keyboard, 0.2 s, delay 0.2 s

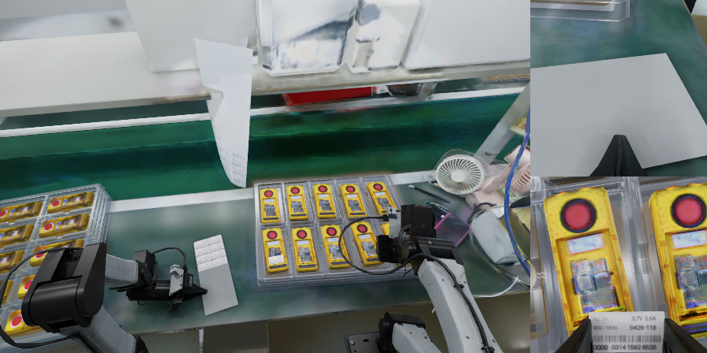R 315 729 354, 3 88 48, 100 0 -6, 43. L -212 833 276, 89 45 11, 13 -3 -99, 0. Camera 847, -3 76 65, 100 3 0

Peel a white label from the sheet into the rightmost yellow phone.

R> d29 f2 w1 x5
